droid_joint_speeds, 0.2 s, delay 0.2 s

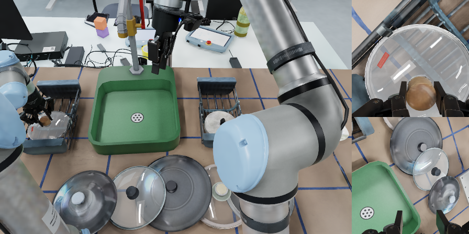R joints 109 -56 31 -50 -76 133, 533 20 413, -33 15 -93, -84 40 37, 46. L joints -64 -111 -102 -58 90 -25, 576 501 95, -2 -1 -100, 77 -64 -1, 36. Camera -11 -5 869, 62 -4 -79, -2 -100 3

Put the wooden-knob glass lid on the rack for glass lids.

[0.00, 0.00, 0.00, 0.00, 0.00, 0.00, 0.47, 0.00, 0.00, -0.01, 0.01, 0.00, 0.00, 1.00]
